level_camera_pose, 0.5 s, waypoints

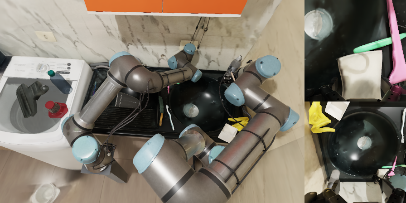R 400 690 526, 2 89 45, -100 0 6, 87. L 223 1026 845, -5 99 9, -96 -8 26, 88. Camera 1039, 0 86 51, 100 -1 0
R600673382502589545400500506087 L556756461495599509404492526088

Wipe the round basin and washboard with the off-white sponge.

L555758461496600509404494526087
